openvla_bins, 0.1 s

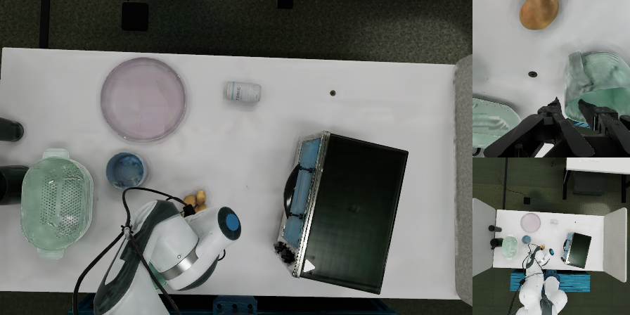R -268 270 844, -63 37 68, 48 88 -3, 30. Camera 935, 3 -4 -100

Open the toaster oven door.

128 128 128 128 128 128 128
